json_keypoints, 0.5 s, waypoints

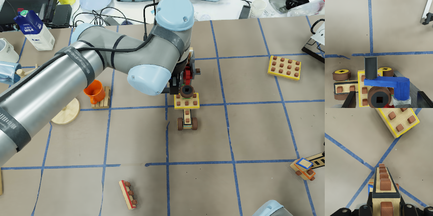R 293 -490 158, -1 1 -100, -81 -59 0, 32. L 557 -35 203, 13 0 -99, 99 -3 13, 84. Camera 177 -20 802, 42 4 -91, -2 -100 -5
{"right": {"points": [294.6, -491.6, 277.7, 314.4, -474.9, 157.7, 272.3, -505.6, 157.8]}, "left": {"points": [541.0, -35.6, 322.1, 608.3, -36.3, 210.0, 505.1, -33.6, 196.4]}}

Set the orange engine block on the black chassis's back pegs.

{"right": {"points": [294.6, -489.9, 296.7, 301.4, -484.6, 176.6, 285.2, -496.3, 176.8]}, "left": {"points": [541.0, -34.5, 321.8, 608.1, -35.7, 209.6, 504.9, -32.7, 196.1]}}
